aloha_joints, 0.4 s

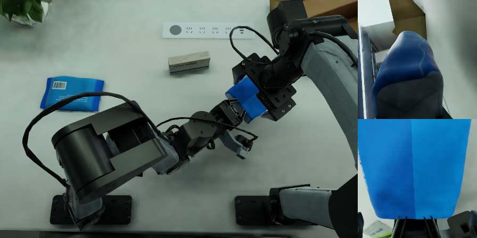R joints 7 85 69 -71 -12 59, 254 -162 140, 2 21 -98, -78 -61 -15, 98. L joints -59 113 32 69 -8 98, 255 -151 91, 61 -76 -20, 1 26 -97, 26. Camera 2 2 717, 32 1 -95, 0 -100 -1
[-1.032, 1.965, 0.561, 1.203, -0.133, 1.712, 0.26, 0.125, 1.486, 1.201, -1.238, -0.206, 1.025, 1.00]

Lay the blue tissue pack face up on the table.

[-1.026, 1.907, 0.565, 1.156, -0.042, 1.381, 0.00, 0.026, 1.438, 1.440, -1.424, -0.133, 0.642, 1.00]
